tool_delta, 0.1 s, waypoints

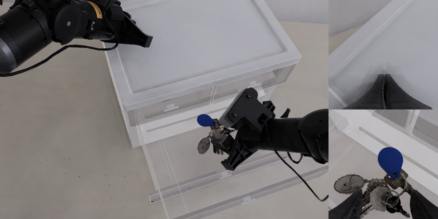R 126 595 272, -51 77 37, 60 2 80, 51. L -69 455 439, 38 70 60, 85 0 -53, 0. Camera 697, 0 88 48, 100 0 0

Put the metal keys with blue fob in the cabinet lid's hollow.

R499497501502499498449 L496502503500496500500
